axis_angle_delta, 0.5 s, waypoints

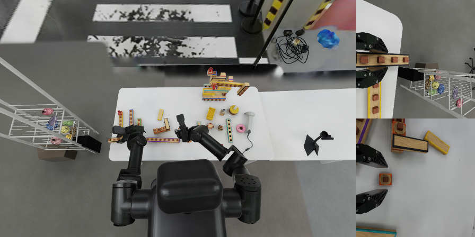R 468 5 47, 44 11 -89, 24 -97 0, 49. L 399 465 57, -5 71 -71, 100 8 1, 31. Camera 47 22 1337, 37 0 -93, -2 -100 -1

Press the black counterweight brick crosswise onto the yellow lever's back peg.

right position: 0.0 0.0 0.0; rotation: 0.81 0.54 -0.23 0.3; gripper: 4.9
left position: 0.2 0.2 -0.2; rotation: -0.89 0.45 -0.02 0.6; gripper: 0.0
